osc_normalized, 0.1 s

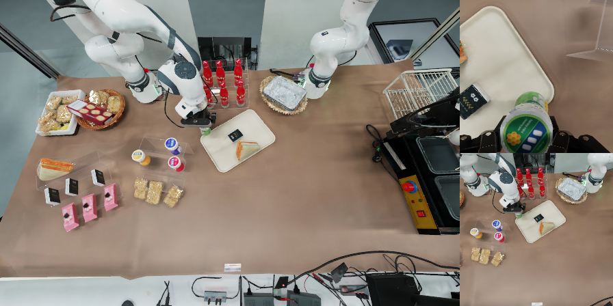R 338 394 165, -1 0 -100, -7 -100 0, 54. Camera 818 536 948, -38 -2 -92, 4 100 -4

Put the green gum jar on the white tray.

[0.018, 0.040, -0.117, 0.000, 0.000, 0.000, 0.68]
